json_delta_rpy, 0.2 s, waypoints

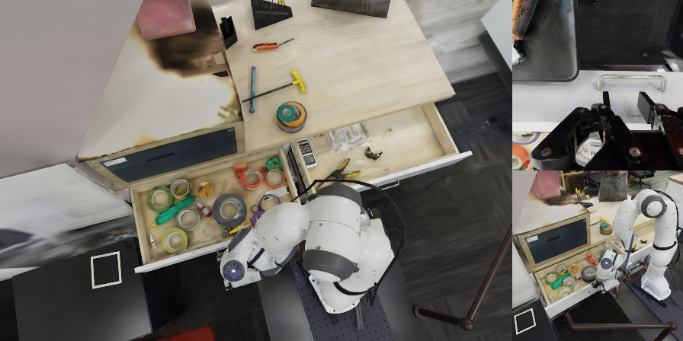R 193 352 -55, 24 -1 -97, 0 100 -1, 40. Camera 115 285 1269, 27 -9 -96, -29 -96 0

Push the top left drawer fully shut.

{"arm": {"position": {"x": 14.9, "y": 13.3, "z": -8.6}, "rotation": {"roll": 0.9, "pitch": 0.1, "yaw": -0.3}, "grip": 0.46}}
